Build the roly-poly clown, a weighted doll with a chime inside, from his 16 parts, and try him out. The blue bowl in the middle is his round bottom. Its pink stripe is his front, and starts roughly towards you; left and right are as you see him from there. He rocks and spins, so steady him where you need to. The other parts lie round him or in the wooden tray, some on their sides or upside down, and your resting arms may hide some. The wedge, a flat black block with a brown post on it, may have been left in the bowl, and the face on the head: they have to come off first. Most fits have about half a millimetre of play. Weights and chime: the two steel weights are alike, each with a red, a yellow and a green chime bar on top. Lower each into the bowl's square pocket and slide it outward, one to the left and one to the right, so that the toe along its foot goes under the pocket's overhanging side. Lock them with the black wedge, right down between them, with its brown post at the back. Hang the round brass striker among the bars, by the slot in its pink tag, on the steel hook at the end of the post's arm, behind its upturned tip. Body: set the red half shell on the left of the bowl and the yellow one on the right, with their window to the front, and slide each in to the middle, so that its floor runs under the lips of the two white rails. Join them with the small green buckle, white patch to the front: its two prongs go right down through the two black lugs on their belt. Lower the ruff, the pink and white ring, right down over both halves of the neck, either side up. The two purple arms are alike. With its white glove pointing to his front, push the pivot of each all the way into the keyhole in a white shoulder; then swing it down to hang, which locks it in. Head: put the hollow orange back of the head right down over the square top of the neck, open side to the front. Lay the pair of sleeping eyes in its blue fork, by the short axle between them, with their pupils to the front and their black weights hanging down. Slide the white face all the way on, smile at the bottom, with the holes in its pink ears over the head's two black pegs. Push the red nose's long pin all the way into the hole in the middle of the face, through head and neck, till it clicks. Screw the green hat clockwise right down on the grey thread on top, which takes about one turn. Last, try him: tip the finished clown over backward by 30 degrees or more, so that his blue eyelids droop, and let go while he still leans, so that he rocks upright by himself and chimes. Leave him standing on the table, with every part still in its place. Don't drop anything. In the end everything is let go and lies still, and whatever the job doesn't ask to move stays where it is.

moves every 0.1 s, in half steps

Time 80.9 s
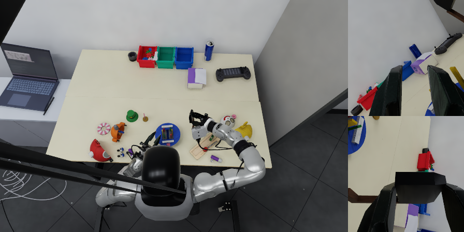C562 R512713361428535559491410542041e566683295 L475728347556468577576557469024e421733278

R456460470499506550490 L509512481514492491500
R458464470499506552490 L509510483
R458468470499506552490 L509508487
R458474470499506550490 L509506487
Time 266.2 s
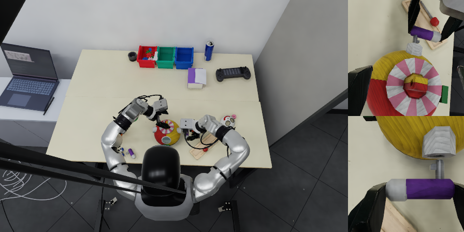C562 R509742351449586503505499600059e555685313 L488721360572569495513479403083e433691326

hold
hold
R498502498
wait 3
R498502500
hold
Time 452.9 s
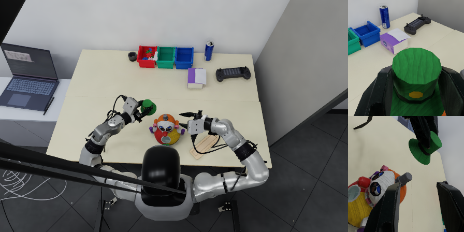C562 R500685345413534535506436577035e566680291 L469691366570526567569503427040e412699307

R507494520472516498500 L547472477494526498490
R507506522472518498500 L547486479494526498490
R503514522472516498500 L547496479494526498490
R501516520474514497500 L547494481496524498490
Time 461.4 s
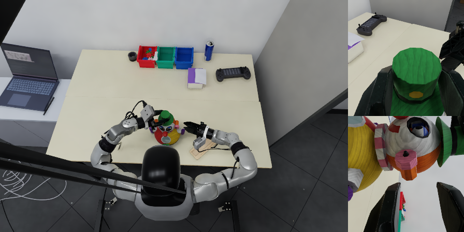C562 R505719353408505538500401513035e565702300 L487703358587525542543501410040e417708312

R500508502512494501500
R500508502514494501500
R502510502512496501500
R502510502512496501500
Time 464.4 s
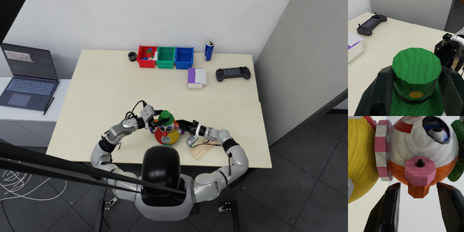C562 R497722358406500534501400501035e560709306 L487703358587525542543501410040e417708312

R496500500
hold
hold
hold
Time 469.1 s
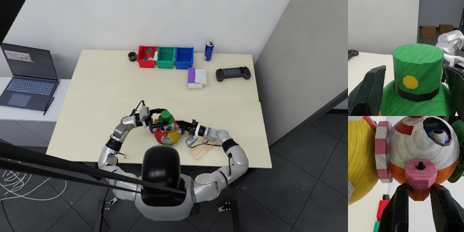C562 R496722358406500535501400501020e560709306 L488705359598492518518500402057e422719310

L500480502507462482500
L498484500505460490500
L498486500504458494500
L500488500502458498500
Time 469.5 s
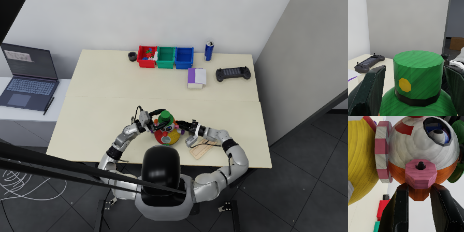C562 R496722358406500535501400501020e560709306 L488704359590486542543501410057e421724304

L498494500500456500500
L498498500500456500500
L498500502500456500500
L498500502500456500500
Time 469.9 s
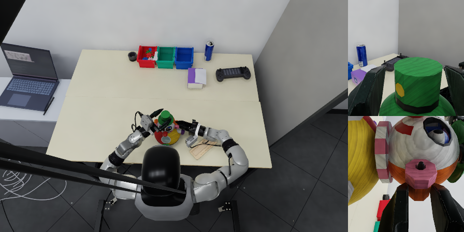C562 R496722358406500535501400501020e560709306 L487702360575485565566500425057e422727302

L498506500500456500500
L498508498500456502500
L498510498498456502500
L498508498498456502500
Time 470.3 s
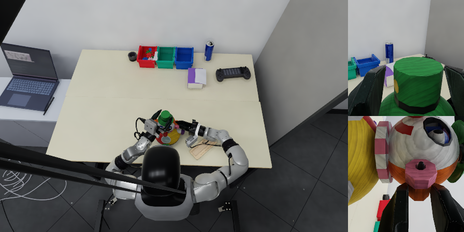C562 R496722358406500535501400501020e560709306 L487702360554485583584499445057e427731303

L496506498498456502500
L496508498498456504500
L496508498498456504500
L496508498500456504500
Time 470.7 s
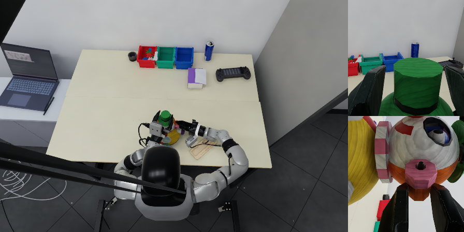C562 R496722358406500535501400501020e560709306 L486702361530485594595499470057e437734306

L496508498500456504500
L496510498498454504500
L496508498498454504500
L496508496498458504500
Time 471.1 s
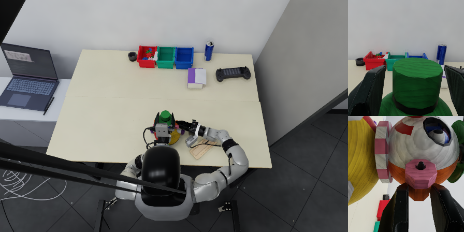C562 R496722358406500535501400501020e560709306 L485702361503486599600498496057e449735308

L496508496500462504500
L498506496500478504500
L500502496502490504500e519506489
L502500496e511506489
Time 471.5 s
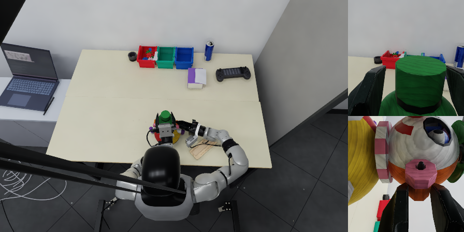C562 R496722358406500535501400501020e560709306 L484703361490486598600500510057e454735308

L504500496
L502500496
L504502496
L504502496
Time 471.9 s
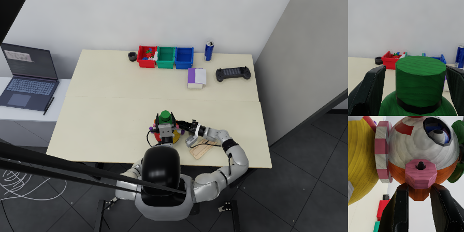C562 R496722358406500535501400501020e560709306 L484703361490485598599500510057e455735307

L504502496
hold
hold
hold
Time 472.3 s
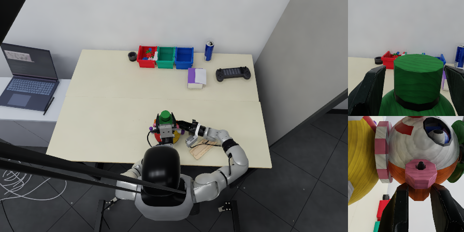C562 R496722358406500535501400501020e560709306 L485703360490485598599501510057e455735307

hold
L502498498
L504498498498500500500
L502498498498500500460
L500498500500500500460
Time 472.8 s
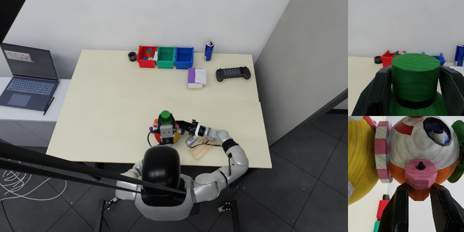C562 R496722358406500535500400501020e560709306 L485703360490486598599501510042e456735307

L500498502500502500460
L502498502500502500460
L500498502500502500460
L500498502500500500460
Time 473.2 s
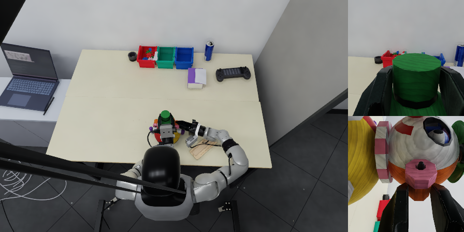C562 R496722358406500535500400501020e560709306 L485703360490486599600501510041e455736307

L502498500500512500490
L504500500500524500490
L504500500500536500490e457510488
L506500500500542498490e449508487
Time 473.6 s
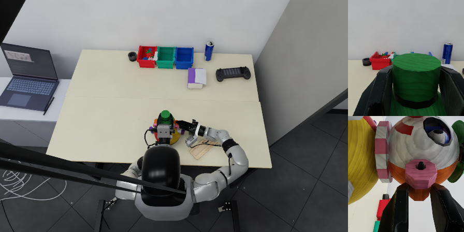C562 R496722358406500535500400500020e560709306 L485703360505486599600501495041e450736306

L506498498500544498490
L506498498500544498490
L506498498500544498490
L506498498500544498490
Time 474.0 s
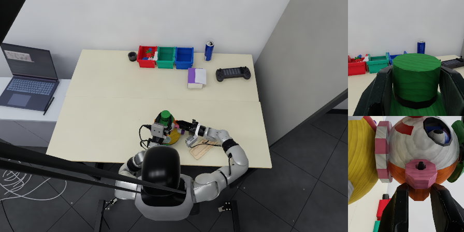C562 R496722358406500535500400500020e560709306 L486703360531486594595502469041e439735304

L506498498500544498490
L506498496500546498490
L506498498500546498490
L506498498498546496490
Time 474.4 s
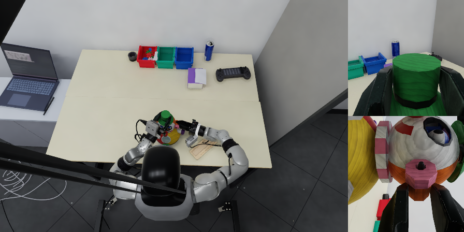C562 R496722358406500535500400500020e560709306 L487703360555486582583502445041e429732302

L506498496498546496490
L504498496498546498490
L504500494500546498490
L504500494500546498490
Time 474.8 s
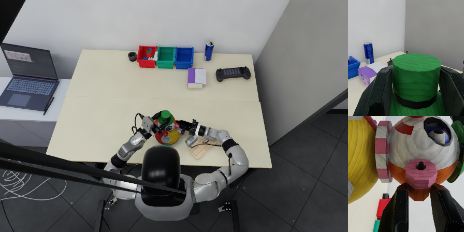C562 R496722358406500535500400500020e560709306 L487703360575486565565502424041e424729301

L504500494500546500490
L504500494498546500490
L504500494498546500490
L504500492498546500490
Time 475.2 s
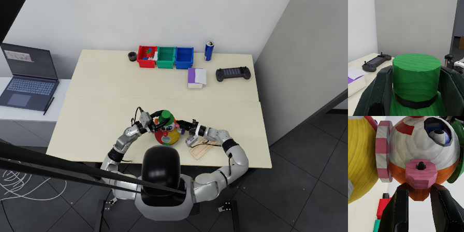C562 R497722358407500536500400500020e560709306 L488703359590487542543502410041e422725305

L502500492498546500490
L502502492498546498490
L502502492498546498490
L502502492498546500490
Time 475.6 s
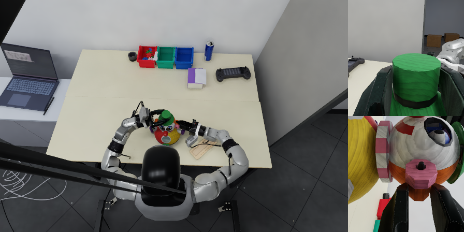C562 R497722358406500535500400500020e560709306 L488703359598487517517501401041e424721311

L502502492500546500490
L502502492500544500490
L500504492500540500490
L502504492500538500490
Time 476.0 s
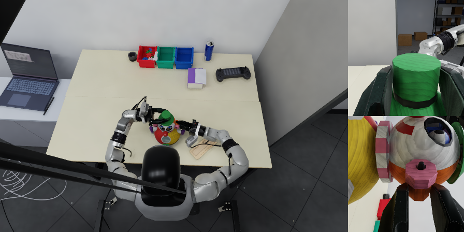C562 R496722358406500535500400501020e560709306 L488704358599487491491501400041e429717317

L502502494500524500490
L500502498500510500490
L502500496
L504500498
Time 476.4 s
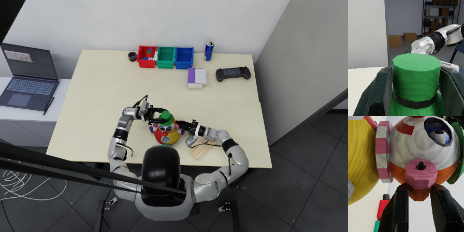C562 R496722358406500535500400501020e560709306 L488704357598486485485501401041e431716320

L504500498
L504500498
L504500498
L504500498
L504500498
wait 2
L504498498
L504500498
L502500500500502500517
L500500500500500500517
L500500500500500500514
L492492504
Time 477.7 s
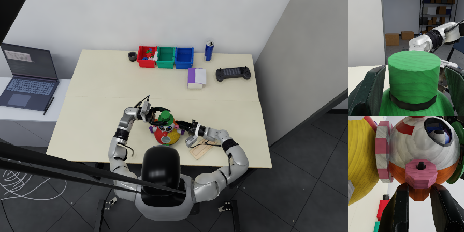C562 R496722358406500535500400501020e560709306 L489705357598487483482500402057e431716319

L492492506502484498500
L494490506500470498500
L492486504502460496500
L494478504504456494500
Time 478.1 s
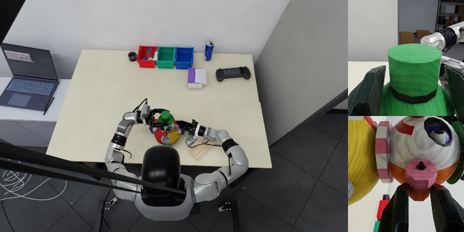C562 R496722358406500535500400501020e560709306 L489706357599489500500499400057e427720315

L494478504504454496500
L492478506504454496500
L492478506504454496500
L490480507504454496500
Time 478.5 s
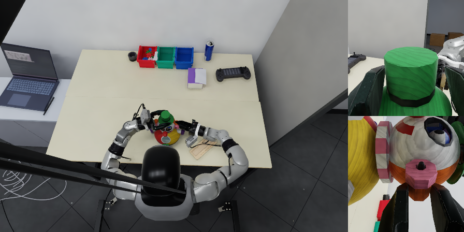C562 R496722358406500535500400501020e560709306 L490706358596488526527500404057e423724307

L488482507504452496500
L488486509502452498500
L488488509502452498500
L488490509502452498500
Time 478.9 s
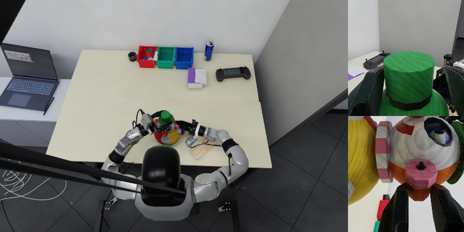C562 R496722358406500535500400501020e560709306 L489704358585487552552500415057e423727302

L488492507502452498500
L488496507502452500500
L488500505500452502500
L488502505500452502500
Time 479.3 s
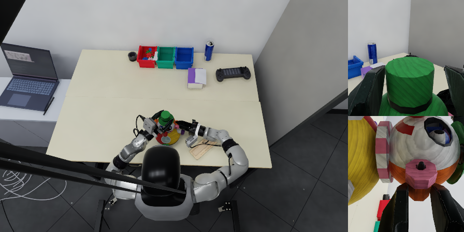C562 R496722358406500535500400501020e560709306 L488703359567485573574500433057e427731301

L488506505498452502500
L488506505498452502500
L488504505500452502500
L488506505500452502500
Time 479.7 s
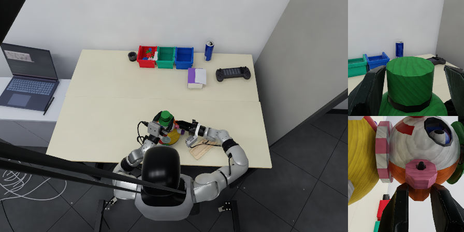C562 R496722358406500535500400501020e560709306 L488703359544486589590499456057e435735303

L488506505500452504500
L488506503498452504500e553504519
L488508503498452504500
L488512503498450504500
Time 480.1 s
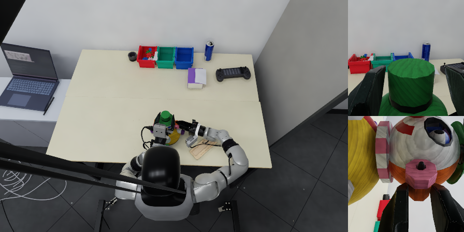C562 R496722358406500535500400501020e560709306 L487702360518485597598499482057e445736306

L488512503498450504500
L488508503498450504500
Re500500500 L488508503498468504500e538500498
L490508501498470504500
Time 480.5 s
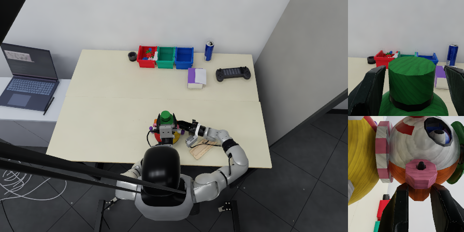C562 R496722358406500535500400501020e560709306 L486703360494486599600500506057e455736307

Re500500500 L490506501500480502500e512498501
Re500500500 L496506500500488502500e502494508
Re500500500 L494504500e489494513
L498506500498488500500
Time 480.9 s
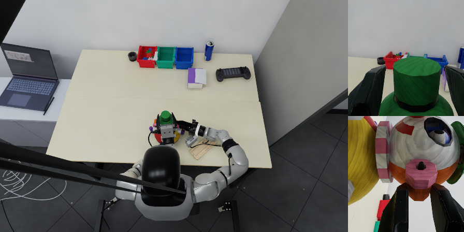C562 R496722358406500535500400501020e560709306 L485703360487485598599500514057e456735308

L498506500498488500500
L498506500498492500500
L494504500
L496502500
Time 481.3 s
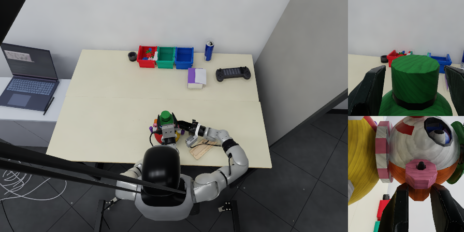C562 R496722358406500535500400501020e560709306 L485703360483486598599500517057e457734308

hold
L496502500
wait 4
L500502500500500500460
L500502500500500500460
L500502500500500500460
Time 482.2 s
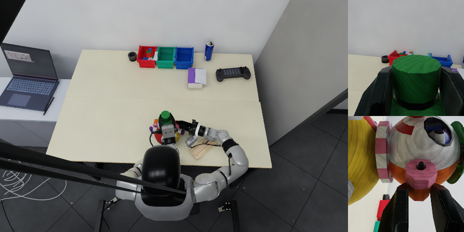C562 R496722358406500535500400501020e560709306 L485703360483485597598500518040e457734308

L500502500498498500461
L500502500498500500461
L500502500498500502461
L502500502498514500490
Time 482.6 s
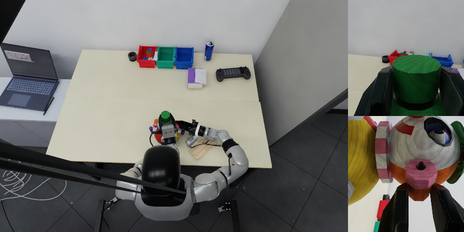C562 R496722358406500535500400501020e560709306 L485703360483486598599501517040e457735308

L504500502498526500490
L504498500500538498490
L506498500500542498490e455512482
L506498498500546498490e449510481
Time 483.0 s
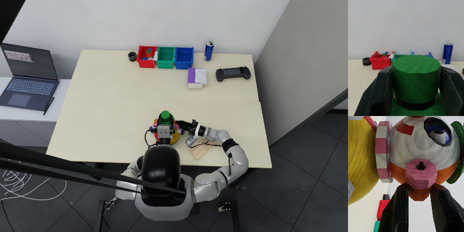C562 R496722358406500535500400501020e560709306 L485703360505486599600500495040e449736307

L506498498500544500490
L508498498500546500490
L508498498498546498490
L506498498498548498490
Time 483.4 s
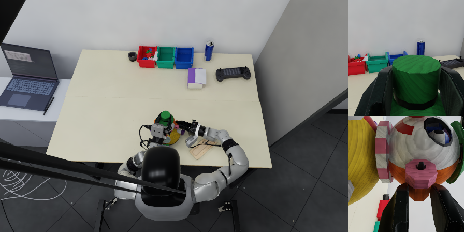C562 R496722358406500535500400501020e560709306 L486703360532486594595501468040e438735304

L506498496500548498490
L506498496500546498490
L506498498500546498490
L506498498498546498490
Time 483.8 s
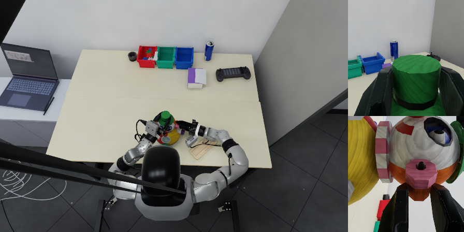C562 R496722358406500535500400501020e560709306 L487704360556486581582502443040e428732301

L506498496498548498490
L506498496498548498490
L504498494500548498490
L504500494500548498490
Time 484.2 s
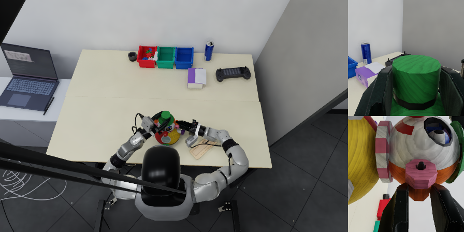C562 R496722358406500535500400501020e560709306 L488704359576486563564501423040e423728301

L504500494500548500490
L504500494498548500490
L504500494498548500490
L504500492498548500490
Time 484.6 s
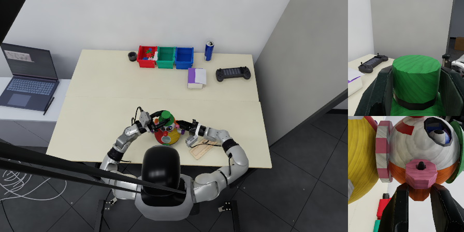C562 R496722358406500535500400500020e560709306 L488704359591486539540501408040e422725305

L502502492498548500490
L501502490498550500490
L501502490498550500490
L502502492498548500490
